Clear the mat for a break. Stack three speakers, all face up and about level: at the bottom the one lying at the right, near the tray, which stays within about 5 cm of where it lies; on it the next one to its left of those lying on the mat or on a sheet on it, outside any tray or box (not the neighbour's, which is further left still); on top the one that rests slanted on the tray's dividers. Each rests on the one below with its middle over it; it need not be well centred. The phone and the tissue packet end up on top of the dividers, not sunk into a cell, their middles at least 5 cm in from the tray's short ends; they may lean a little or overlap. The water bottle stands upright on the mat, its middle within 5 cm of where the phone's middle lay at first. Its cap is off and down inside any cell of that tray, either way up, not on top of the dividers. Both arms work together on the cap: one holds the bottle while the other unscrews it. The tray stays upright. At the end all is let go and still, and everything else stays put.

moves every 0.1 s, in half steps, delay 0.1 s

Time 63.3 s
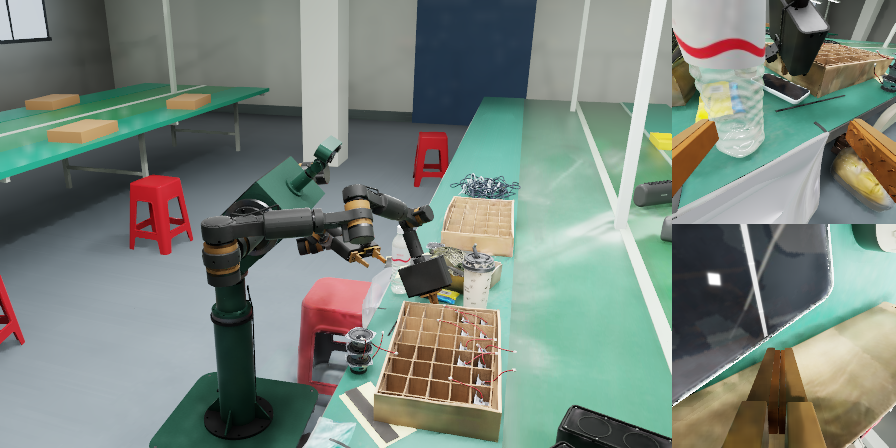C520 R572719649534587463582454466000e508623618 L529703704561522424424490436072e481732822

R501502494
R501502494
R501502496
R501502496
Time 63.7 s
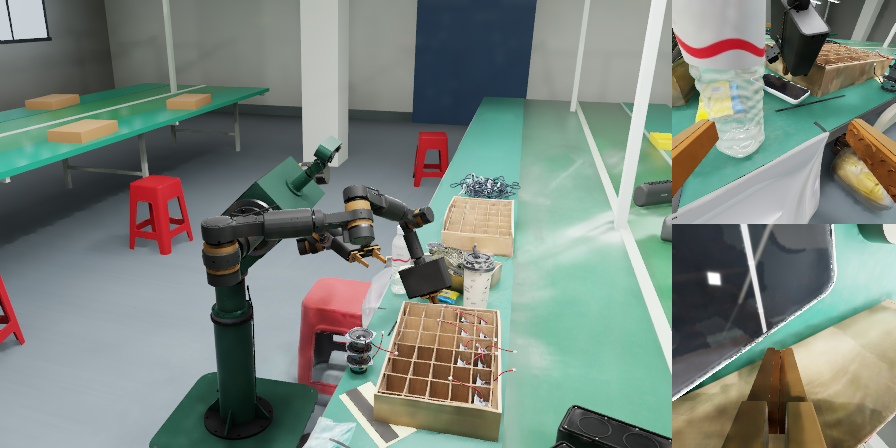C520 R572720648534587463582454466000e509623617 L529703704561522424424490436072e481732822

R501502496
R501502496
R501502496
R501502496
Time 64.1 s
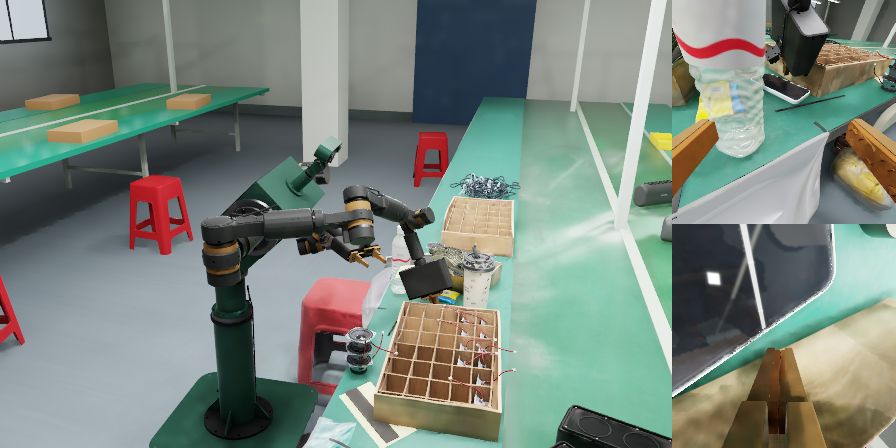C520 R572720647534587463582453466000e509623616 L529703704561522424424490436072e481732822

R501502496
R501502496
R501502496
R501502496
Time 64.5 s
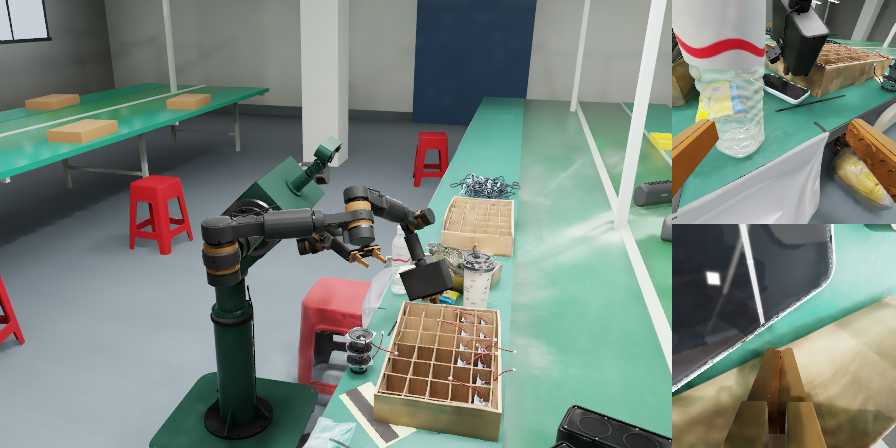C520 R573720646534587463582453466000e509623615 L529703704561522424424490436072e481732822

R501500496
hold
hold
hold
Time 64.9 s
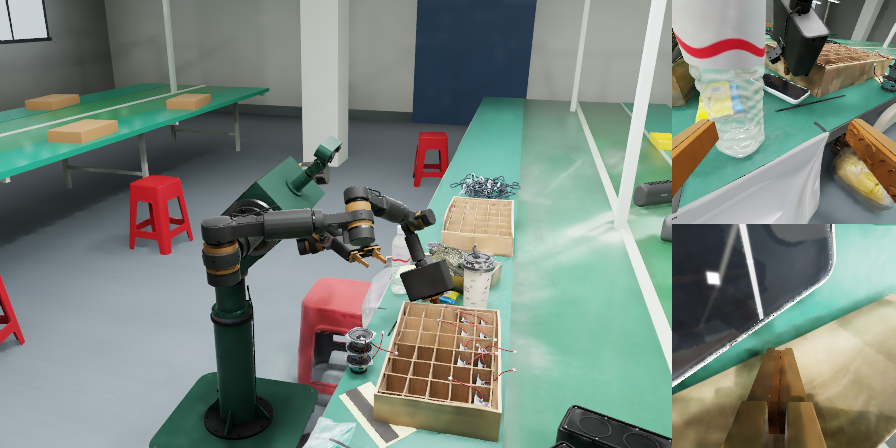C520 R573720645534587463582453466000e509623615 L529703704561522424424490436072e481732822

hold
R498508500
R496516501502500501500
R496514501
R496510499
R494506499
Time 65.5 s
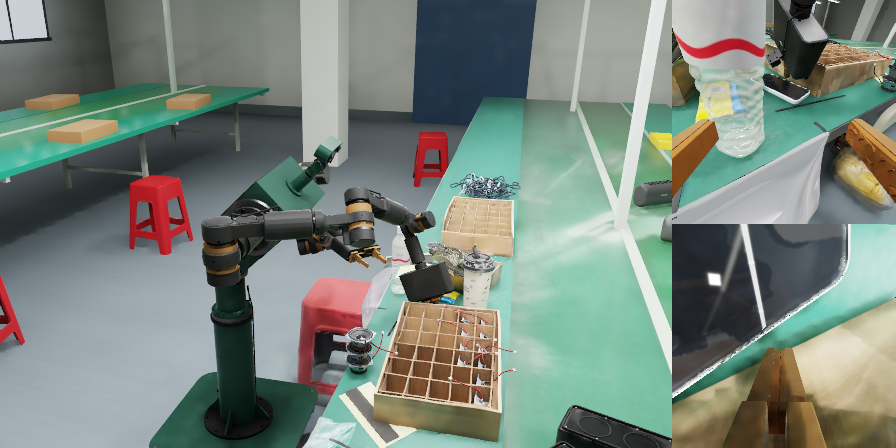C520 R572723645534587464582454466000e509624615 L529703704561522424424490436072e481732822

R492502502
R490502502
R488502503
R488500503
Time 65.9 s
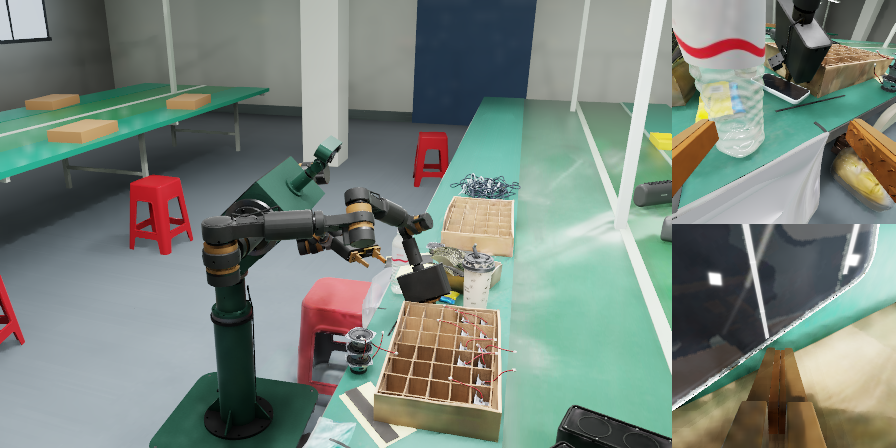C520 R570724645534587464582454466000e509624614 L529703704561522424424490436072e481732822

R488500503
R492500500
R494500501
R493500504
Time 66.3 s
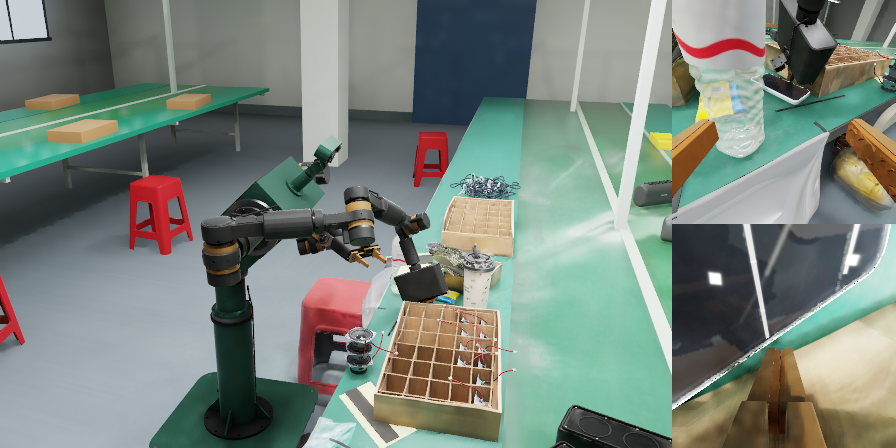C520 R569724645534587464582454466000e509623614 L529703704561522424424490436072e481732822

R493500504
R495500503
R497500505
R499500506
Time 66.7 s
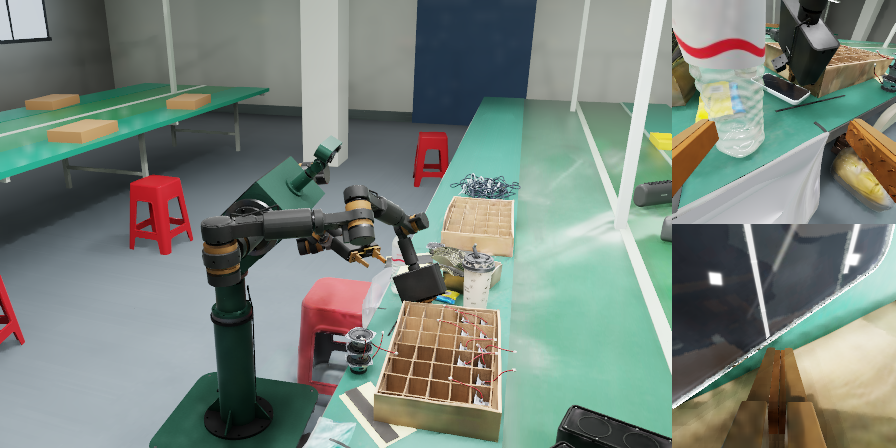C520 R568724646534587464582454466000e509622614 L529703704561522424424490436072e481732822

R499500506
hold
R499500502
R499500504
R499500506
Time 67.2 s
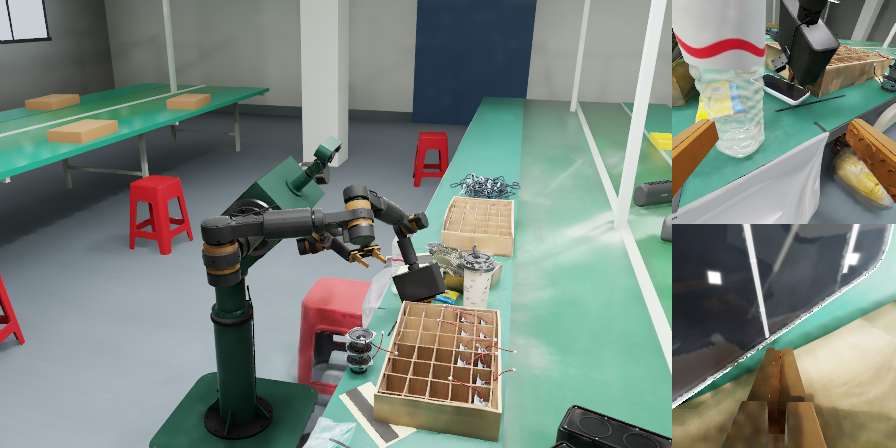C520 R568723646534586463582453466000e509622615 L529703704561522424424490436072e481732822

R499500506
R499500506
R499500506
R499500506
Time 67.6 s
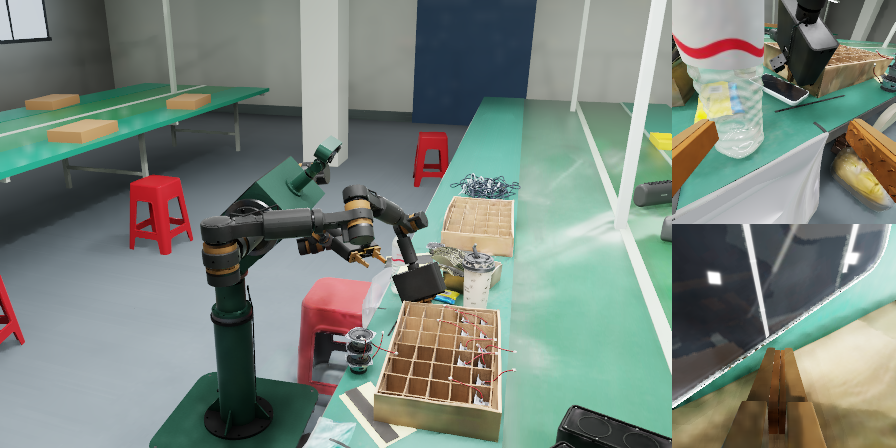C520 R568723647534586463581453466000e508623616 L529703703561522424424490436072e482732821

R499500504
R499502504
hold
hold
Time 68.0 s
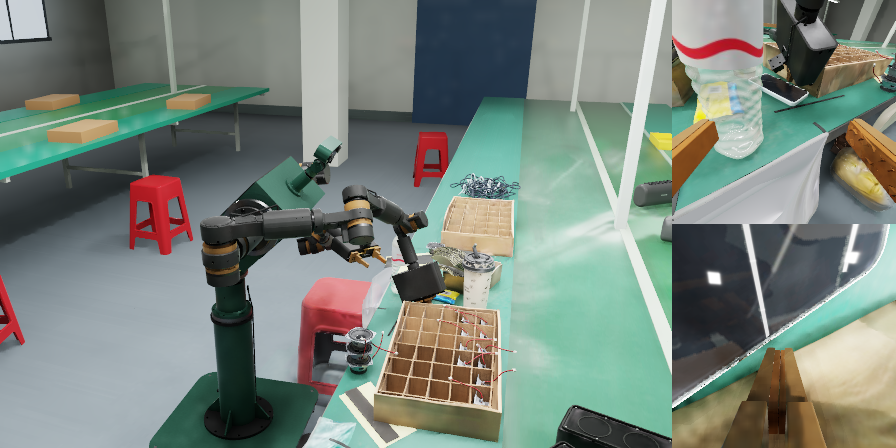C520 R568723647534586463581453465000e508623616 L529703703561522424424490436072e482732821

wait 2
R496504499
R491508498
R482508502
R475502506
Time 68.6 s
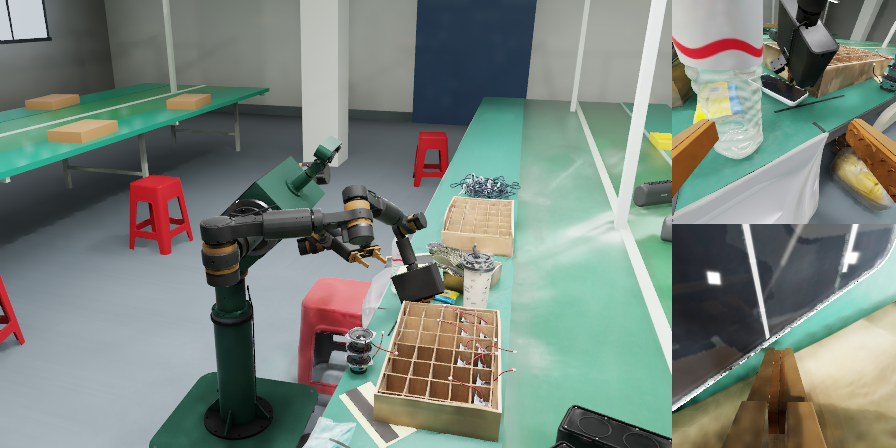C520 R566724647534586463581453465000e508622616 L529703703561522424424490436072e482732821

R477500506
R481500505
R483500504
R484500504
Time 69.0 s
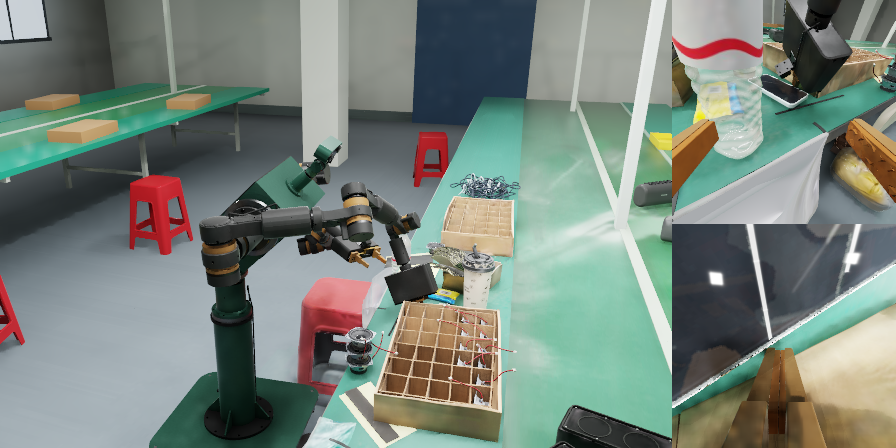C520 R561724648534586463581453465000e507621616 L529703703561522424424490436072e482732821

R484500504
R486500503
R488500503
R493500504
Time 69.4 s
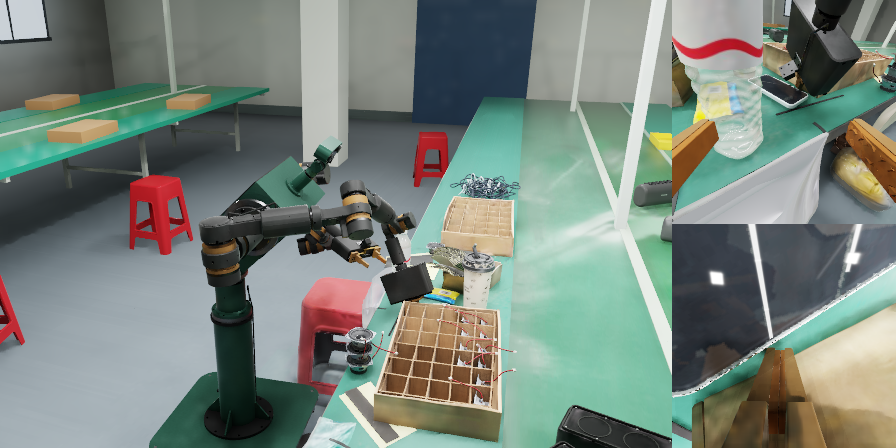C520 R558724648534586463581453465000e507619617 L529703703561522424424490436072e482732821

R495500503
R493500504
R495500503
R499500506
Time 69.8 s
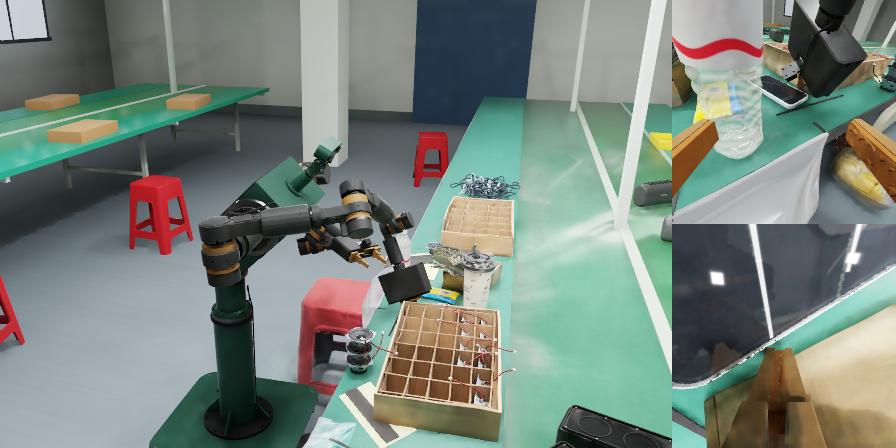C520 R557724649534586463581453466000e507619617 L529703703561522424424490436072e482732821

R500500508
R498500507
R499500506
R502500508
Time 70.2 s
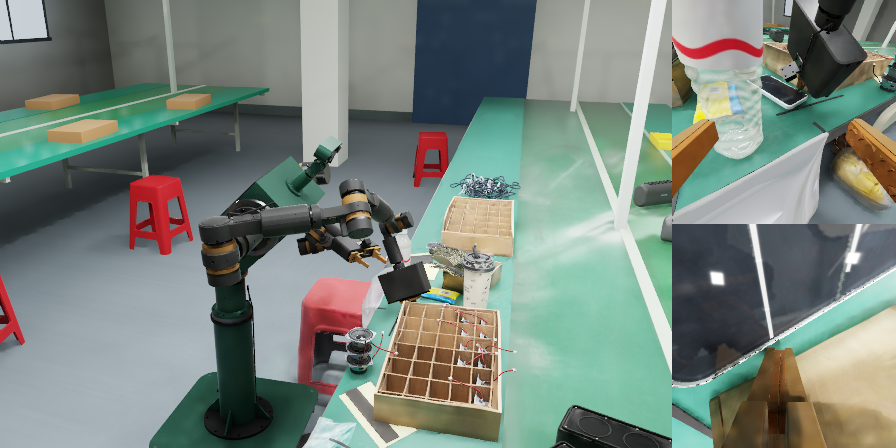C520 R557724650534586463581453465000e507619618 L529703703561522424424490436072e482732821

R500502508
R500502508
R500500508
R500500508
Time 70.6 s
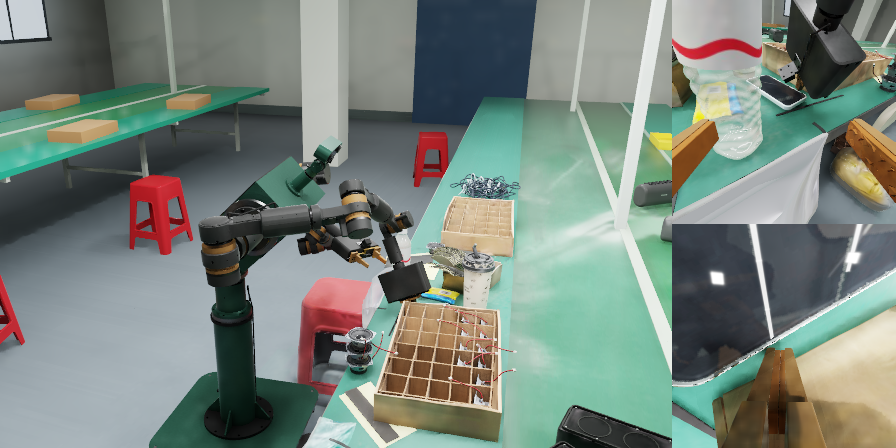C520 R557724650534586462581453466000e506620618 L529703703561522424424490436072e482732821

R500500508
R500500508
R502502508
R502502508
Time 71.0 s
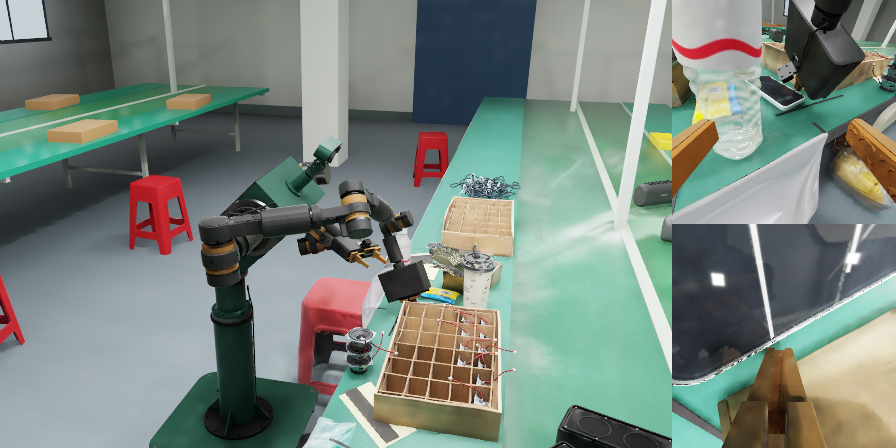C520 R557724651534586462581453466000e506620619 L529703703561522424424490436072e482732821

R500500508
R500500508
R500502508
R500502506
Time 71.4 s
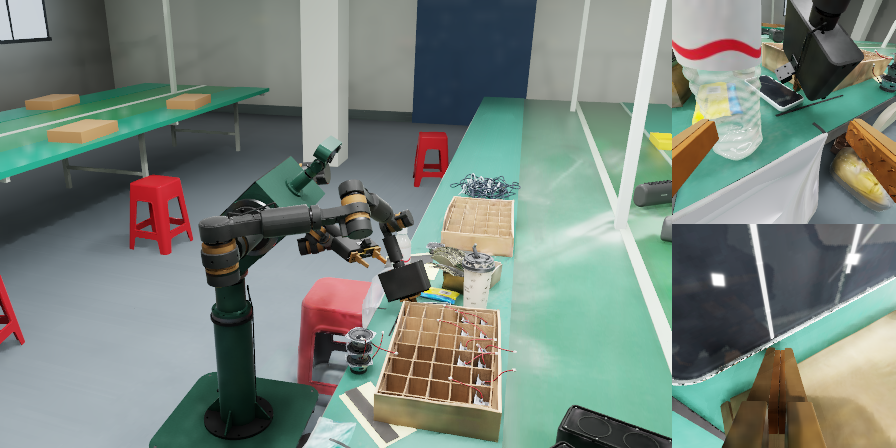C520 R557724652534586462581453465000e506620620 L529703703561522424424490436072e482732821

R501502504
hold
R499500504
R499500504
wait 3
R499490502
R498476500
R498472499
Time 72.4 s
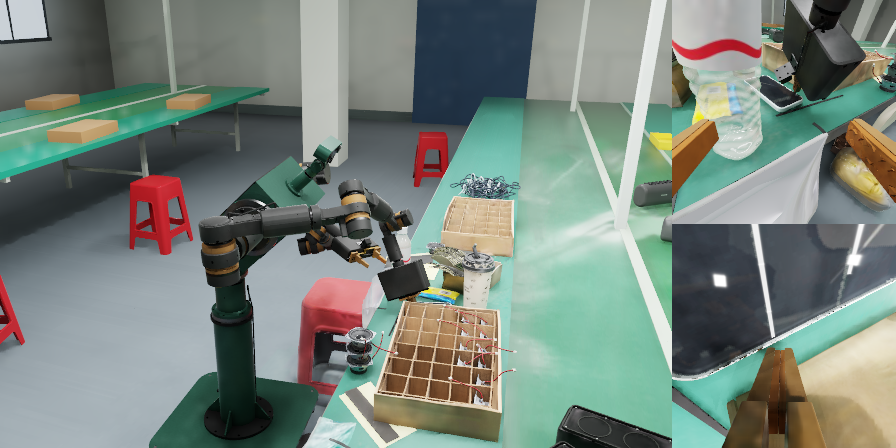C520 R556723654534587464582454465000e506620620 L529703703561522424424490436072e482732821

R500472498
R500476498
R500488500
hold
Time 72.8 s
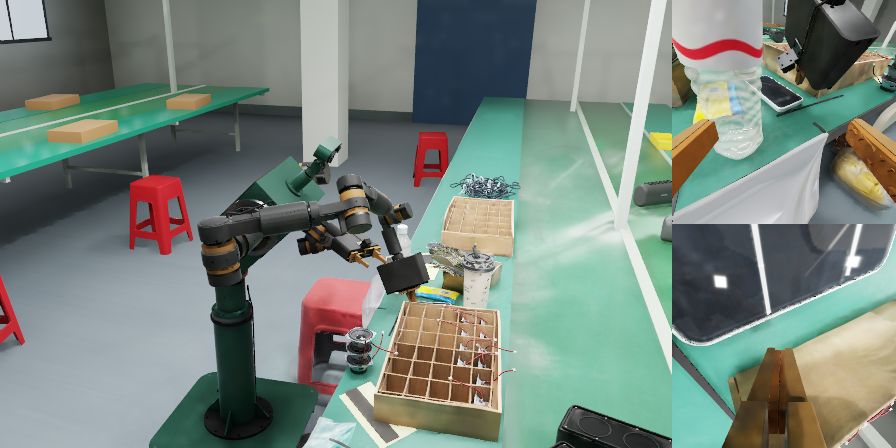C520 R556718654534587464582454465000e505616619 L529703703561522424424490436072e482732821

hold
hold
R500500500501502498500e500498500
R499500504503504497500e499496502
R498500509507508494500e497494503
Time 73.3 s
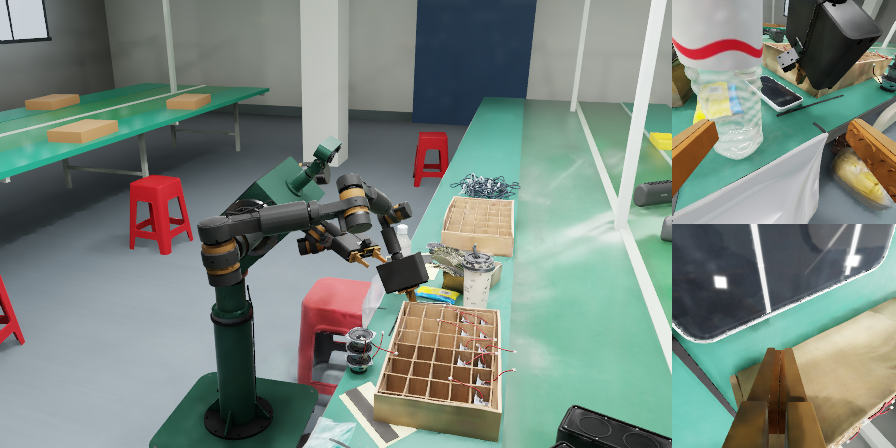C520 R556718654534587465581454464000e505616619 L529703703561522424424490436072e482732821

R497500513512514491500e495490503
R496500516514518488500e493486504
R494500516518522487500e491484506
R490502519521526487500e489480505
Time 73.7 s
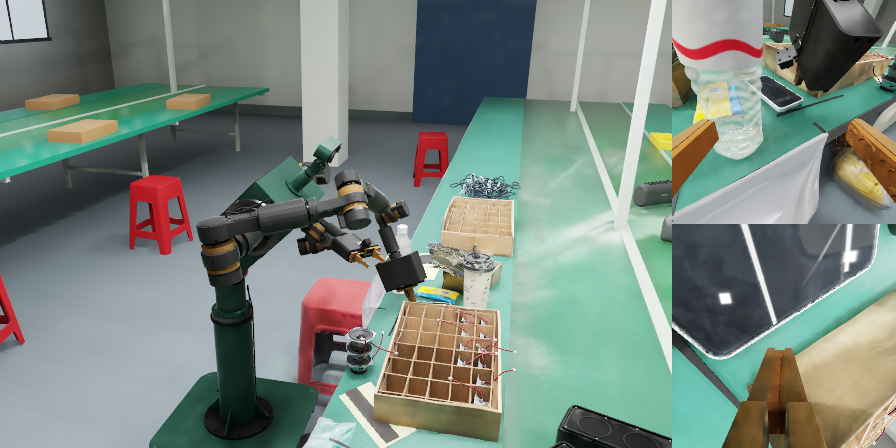C520 R554718658537588470570453447000e503613620 L529703703561522424424490436072e482732821

R490500519521528487500e489480505
R488500519523530486500e487478505
R486502518526532488500e485476506
R483502516526534489500e485476506
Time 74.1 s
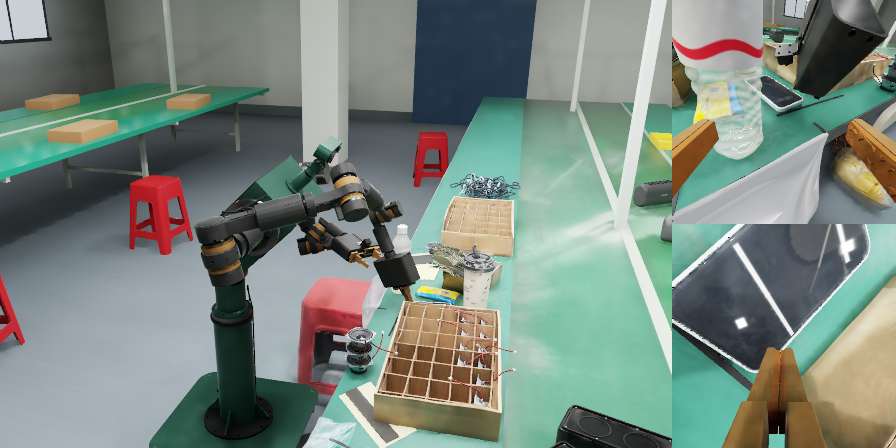C520 R552719662540589478549459423000e501608621 L529703703561522424424490436072e482732821

R483502514526534489500e485476506
R483502514526534489500e485476506
R484502512527536491500e485478506
R482502511525534494500e485478506
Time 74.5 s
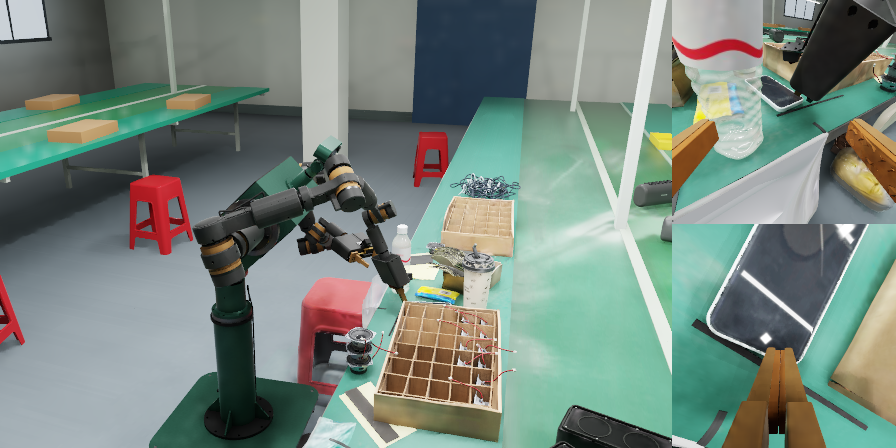C520 R548719666541590486522475406000e497603622 L529703703561522424424490436072e482732821

R483500508523532494500e485480506
R485500506521530495500e487482505
R487502505520526497500e489486505
R487502505516524498500e489488505
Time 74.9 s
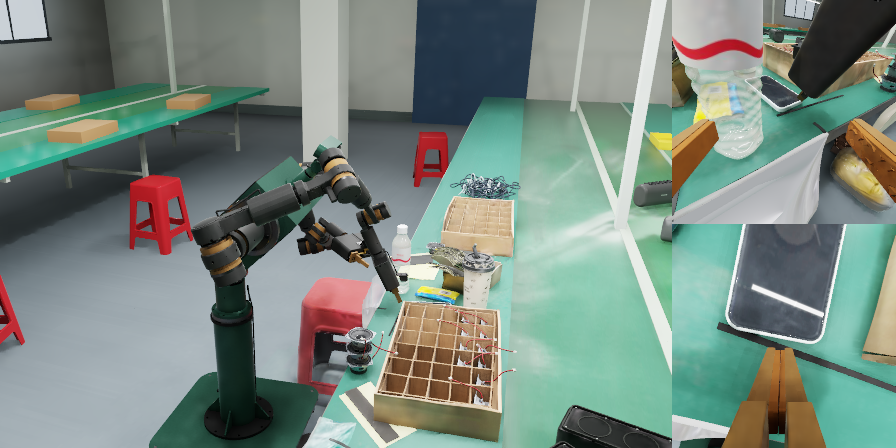C520 R544720668542590492498492400000e494599623 L529703703561522424424490436072e482732821

R490502500512520499500e491490504
R492502502510512500500e494492501
R496500501506508499500e496496501
Re500500502
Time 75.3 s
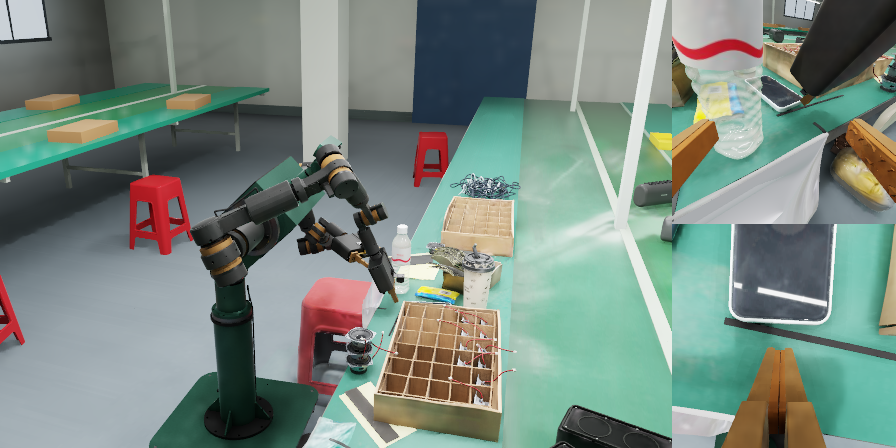C520 R542720668542591494487499401000e493598624 L529703703561522424424490436072e482732821

hold
hold
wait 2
R502506500498500500540
R502512500498500500540
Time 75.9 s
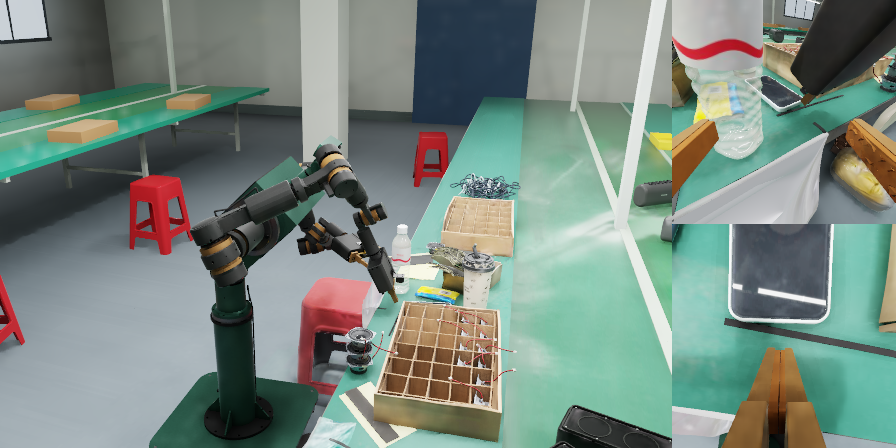C520 R543720668542591494486500401008e493598624 L529703703561522424424490436072e482732821

R504512501500498500540
R502510501500498500540
R502510501500500500540
R502510501500500502530
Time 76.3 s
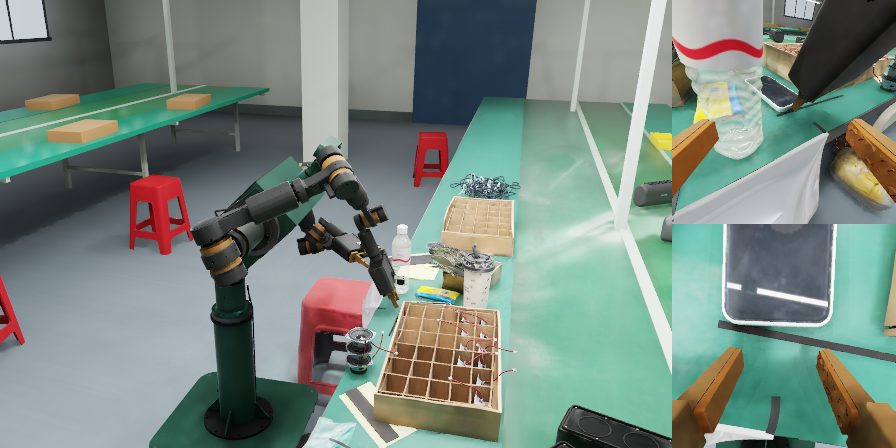C520 R543722668542590494487499401053e493599625 L529703703561522424424490436072e482732821

R500508502500500502519
R502506501500500500507
R504504499
R504504499
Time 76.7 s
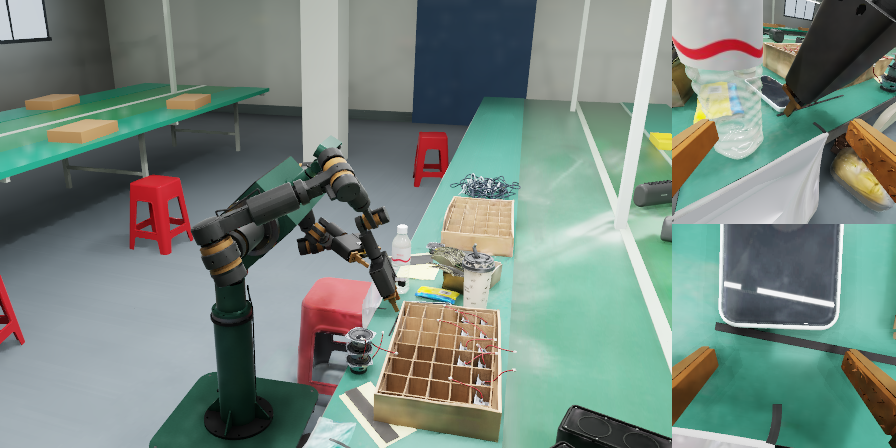C520 R544723668542591494487499401072e494600625 L529703703561522424424490436072e482732821

R504504501
R504504501
R504504499
R502504500
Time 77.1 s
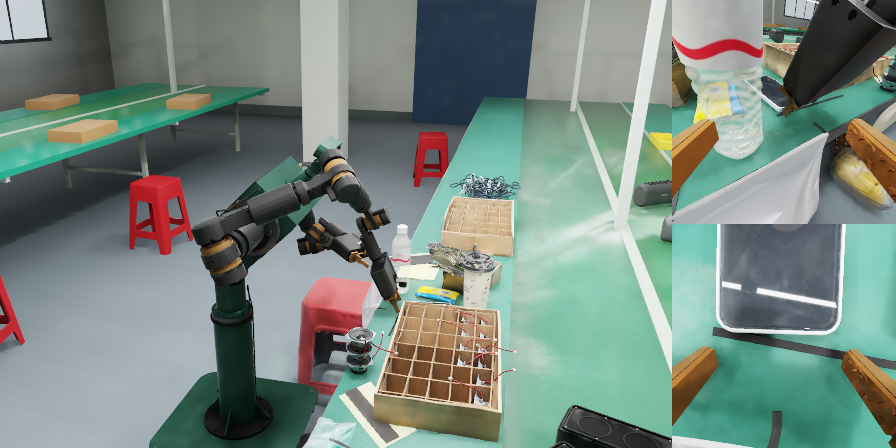C520 R545724668542591494486499401072e495601625 L529703703561522424424490436072e482732821

R502504500
R502502501
R504502501
R504502499
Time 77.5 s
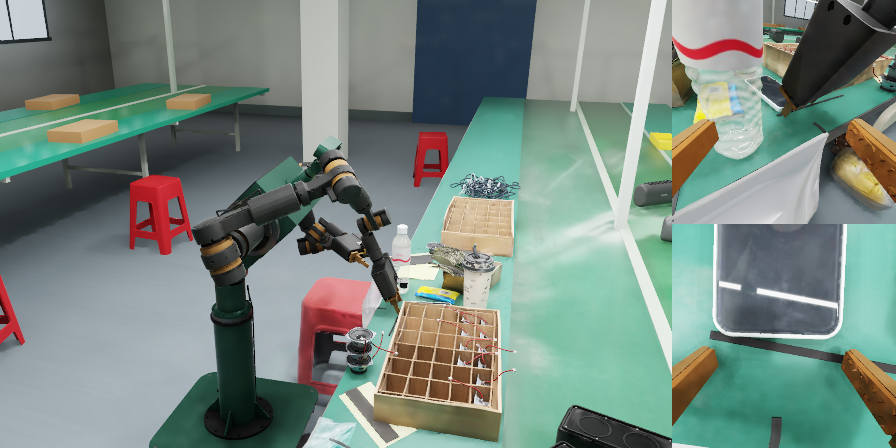C520 R545724668542591494487500401072e495602625 L529703703561522424424490436072e482732821

R504502499
R504502501
R504502501
hold
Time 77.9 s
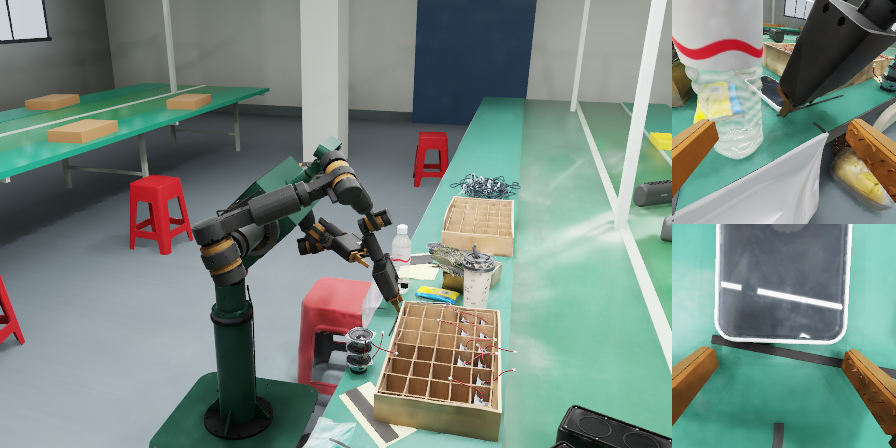C520 R546725668542591494487500401072e496602625 L529703703561522424424490436072e482732821

hold
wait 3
R504502499
R506502499
R506502499500502500500
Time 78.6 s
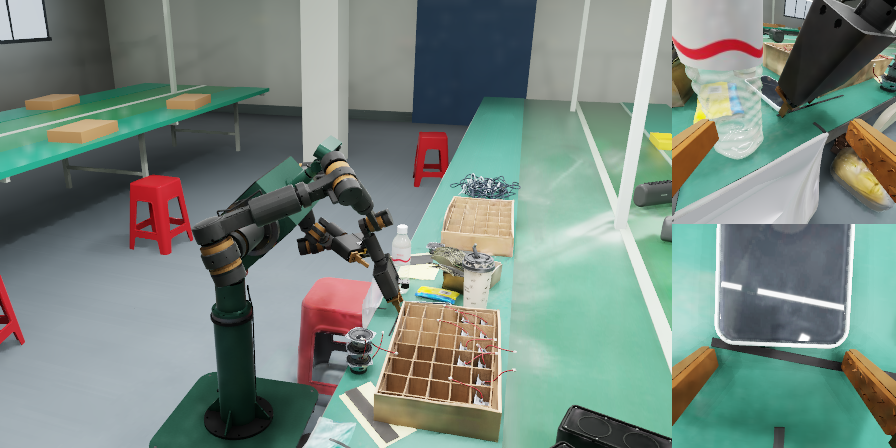C520 R547725668542591494487500401072e496603624 L529703703561522424424490436072e482732821

R504502499
R504502499
R504502499
R504502501
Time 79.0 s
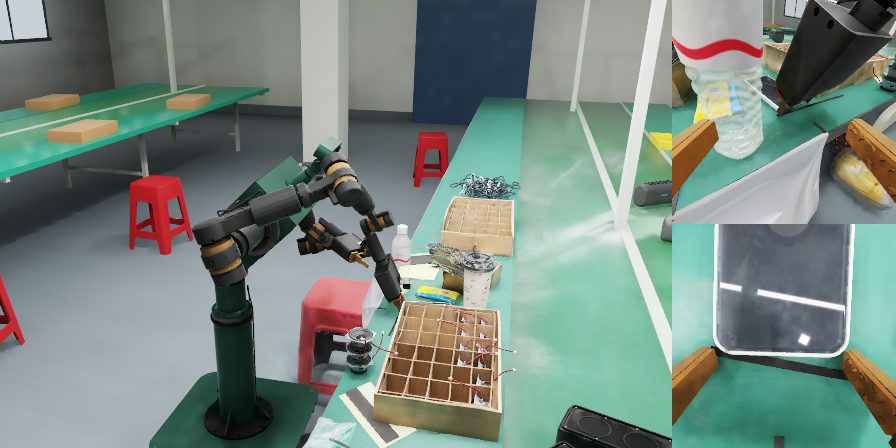C520 R548725668542591494486500401072e496603624 L529703703561522424424490436072e482732821

R504502501
R504502501
R504500499
R504500499
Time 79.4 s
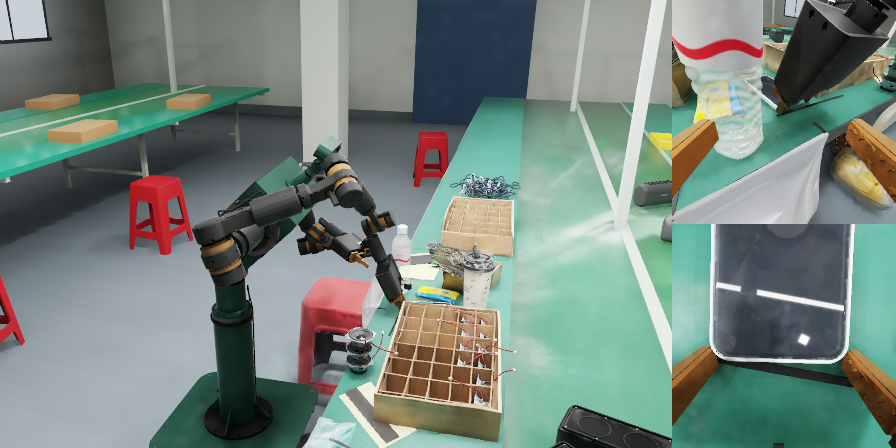C520 R548725668542591494486499401072e497604624 L529703703561522424424490436072e482732821

R504500499
R504500501
R504500501
hold
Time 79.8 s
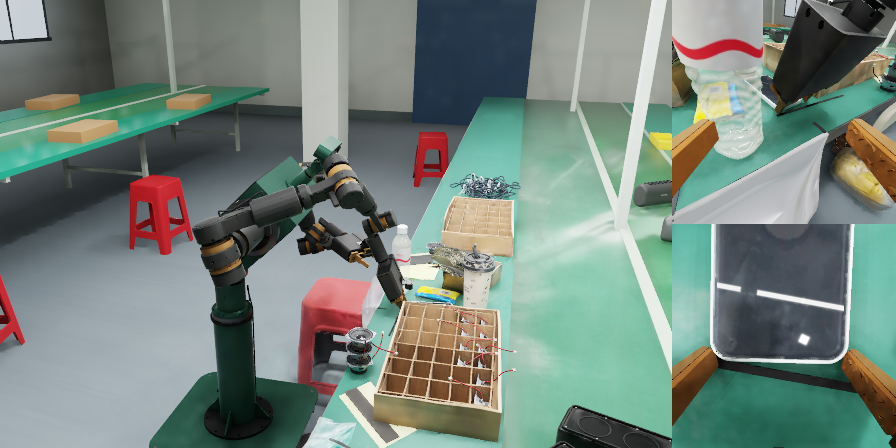C520 R549725668542591494486500401072e497604623 L529703703561522424424490436072e482732821

hold
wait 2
R502502500500504500500
hold
R502500500
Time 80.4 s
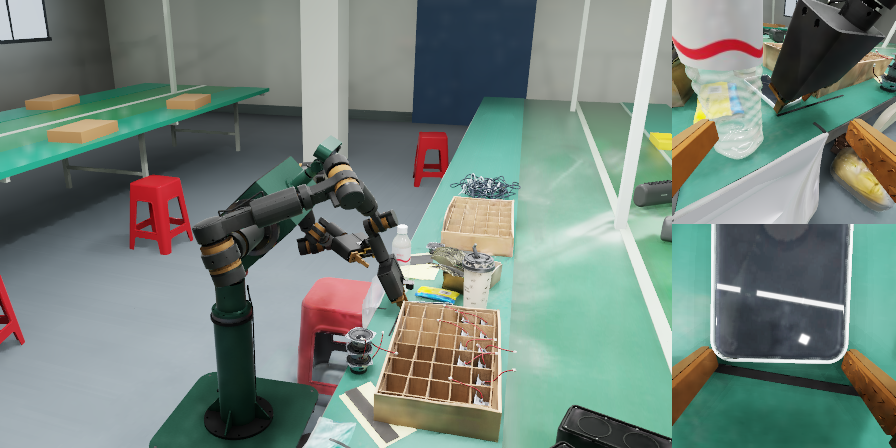C520 R550725668542591493485500401072e497604623 L529703703561522424424490436072e482732821

R504500499
hold
hold
hold
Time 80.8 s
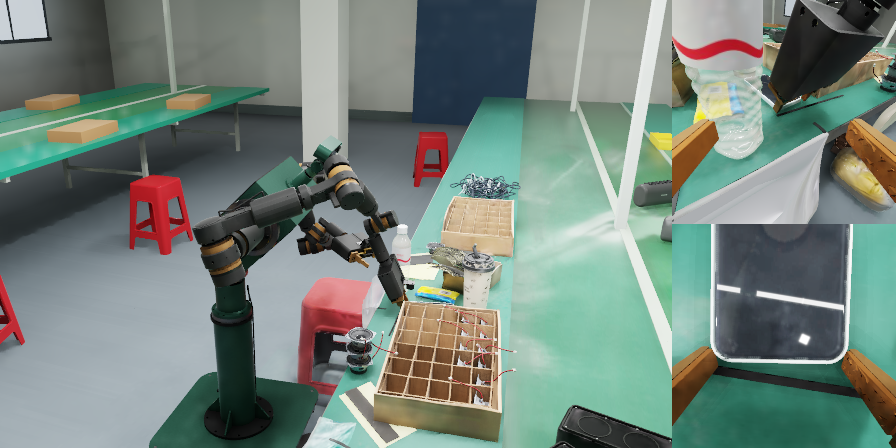C520 R550725668541591493484500401072e498605623 L529703703561522424424490436072e482732821

hold
R500500500500500500495
R500500500500500500495
R500502500500500500495
R498502500500500500505
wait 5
R502496501
R502492501
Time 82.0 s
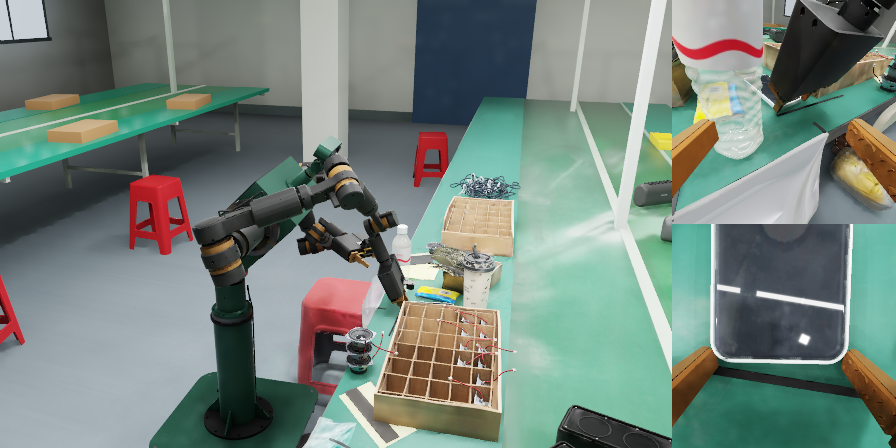C520 R550725668542591493484500401072e497604623 L529703703561522424424490436072e482732821

R500484502
R500474502
R500472502
R500482500
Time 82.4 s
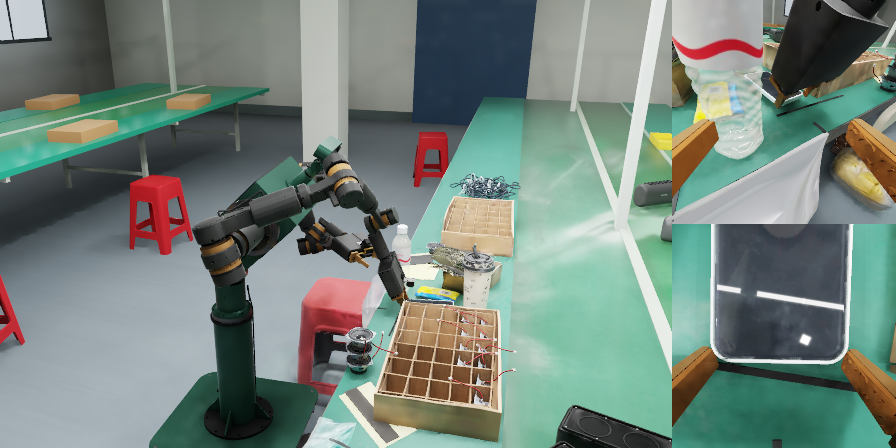C520 R550721667541591493484499401072e497602622 L529703703561522424424490436072e482732821

R500482500
R498476499
R495474497
R495474495
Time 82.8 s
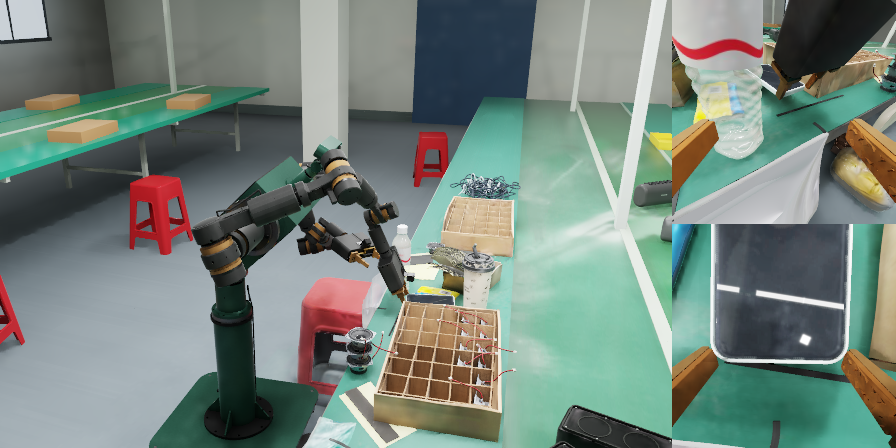C520 R550717666541591493484499401072e495599620 L529703703561522424424490436072e482732821

R494476493
R494476491
R492476492
R492476492
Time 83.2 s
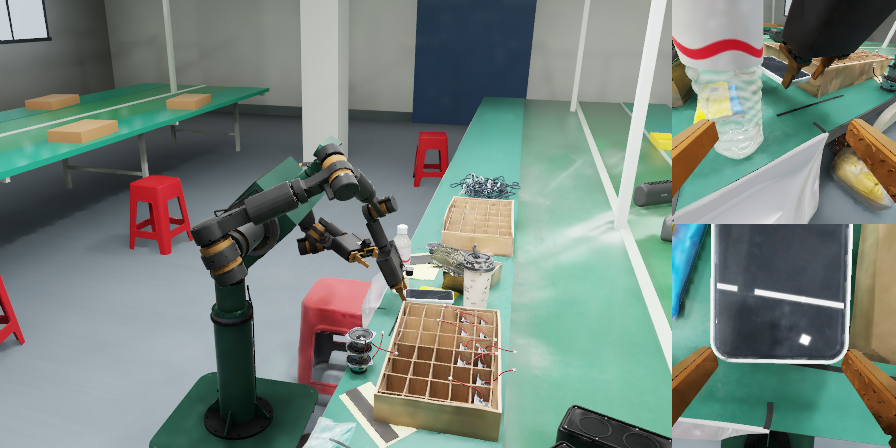C520 R549712665541591493484499401072e494596617 L529703703561522424424490436072e482732821

R492476492
R492476492
R492474492
R492474492
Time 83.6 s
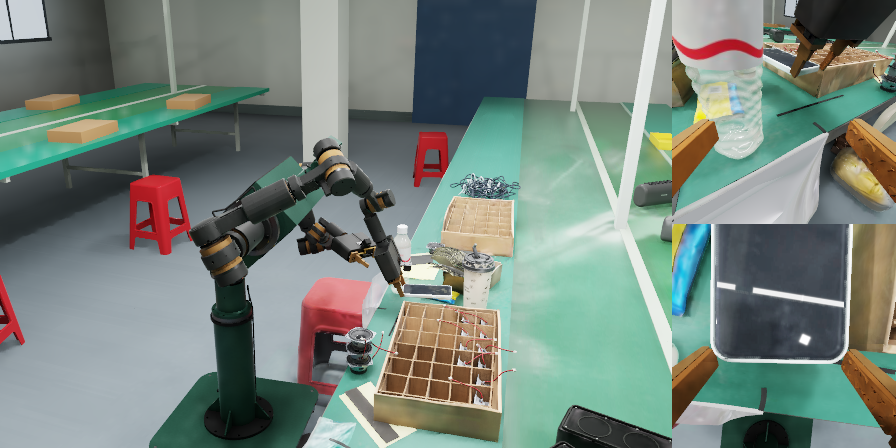C520 R546706662541591493484499401072e491591614 L529703703561522424424490436072e482732821

R492476492
R492476492
R497486497
hold
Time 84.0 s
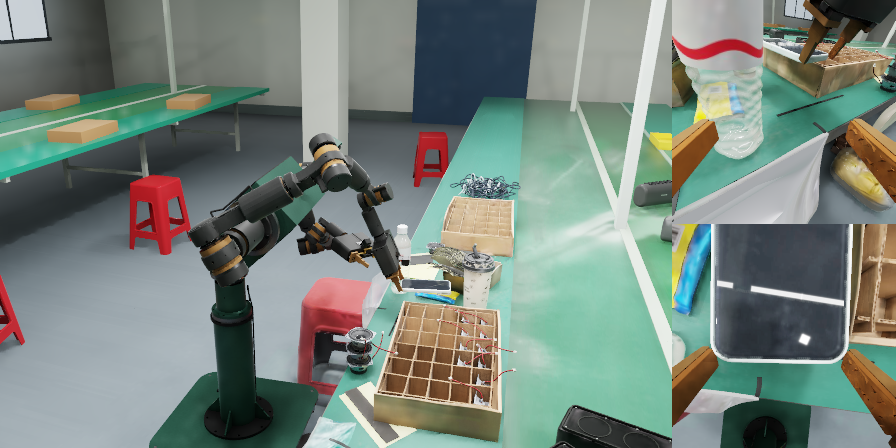C520 R545702661541591493484499401072e489588612 L529703703561522424424490436072e482732821

hold
hold
R504498483e501498487
R514496431498504499500e499490453
R519492368495508497500e491482414
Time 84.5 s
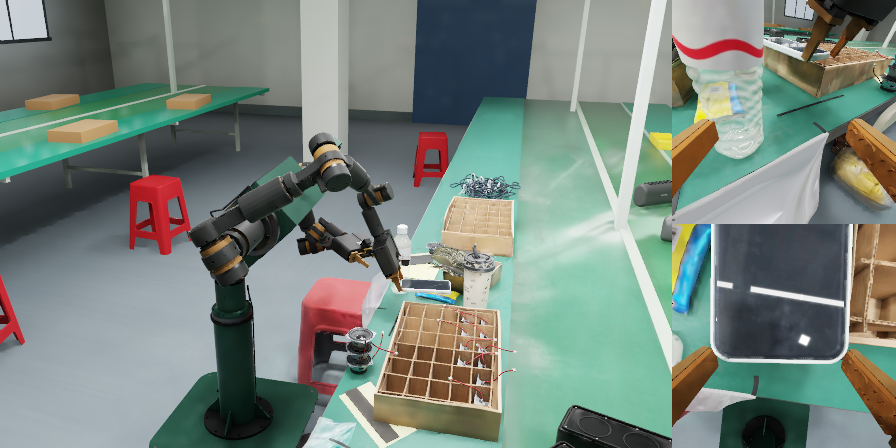C520 R546701655542591492484499401072e488587604 L529703703561522424424490436072e481732821

R510492329497510497500e481476381
R493496317500510498500e467480364
R471502326502510501500e457486362
R457508352505508503500e452494374
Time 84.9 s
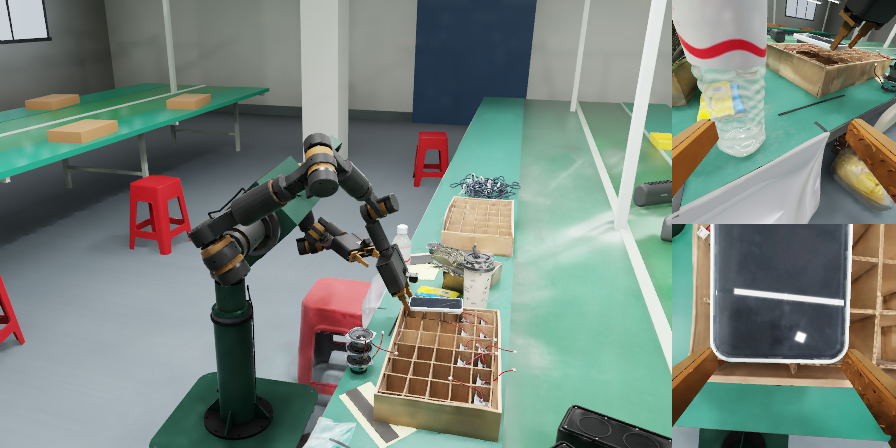C520 R545701617542590488478497403072e483583582 L529703704561522424424490436072e481732822

R456510393505506503500e456500401
R470506441e472502441
R487502480e489500478
R497500497
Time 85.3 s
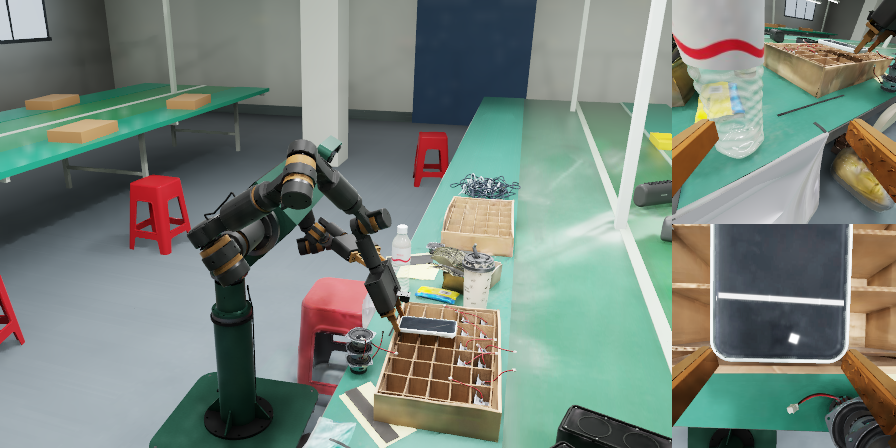C520 R538702602540591488475499403072e476583566 L529703703561522424424490436072e482732821

hold
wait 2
R508510500
R514520499502500501500
R512522497
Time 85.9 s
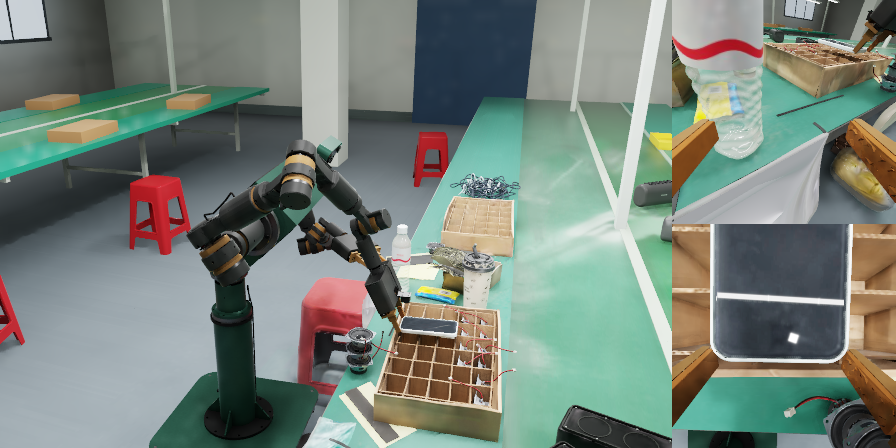C520 R539703601541591489475499403072e476583565 L529703703561522424424490436072e482732821

R506516499
R500512500
R500510500
R500508502
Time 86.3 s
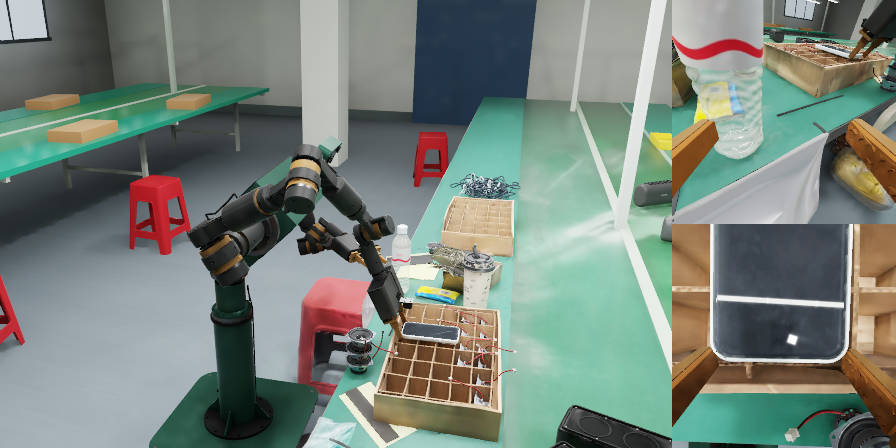C520 R540706601540591489474500403072e479585565 L529703703561522424424490436072e482732821

R499504502500500500514
R500500500
hold
hold
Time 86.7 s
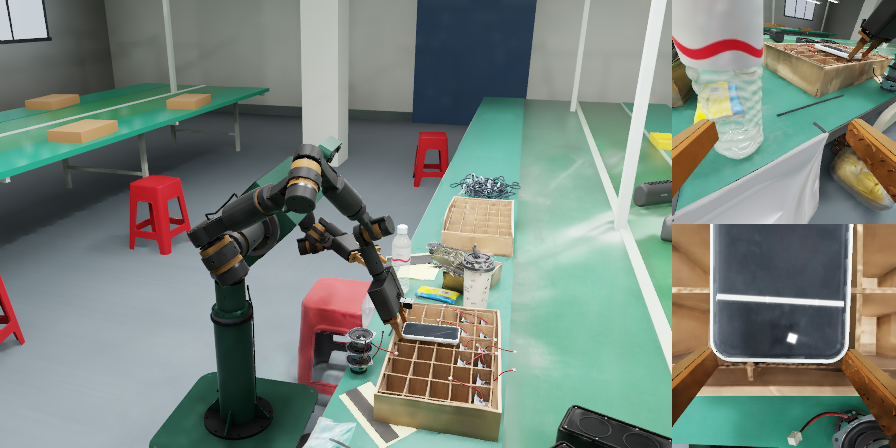C520 R540706601541591489474500403072e479585566 L529703703561522424424490436072e482732821

hold
R494498501
R490496502
R492496502
R494494501
R497494503
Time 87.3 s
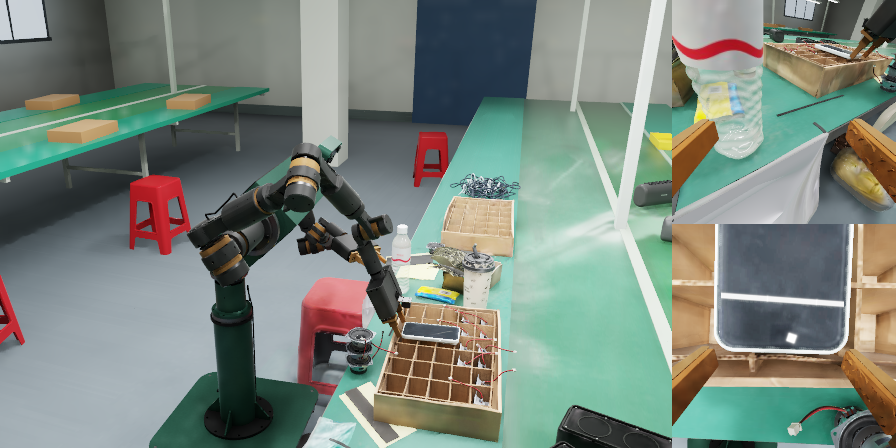C520 R539706602541591489475500403072e478585566 L529703703561522424424490436072e482732821

R496494501
R496484501
R496476501
R497472503
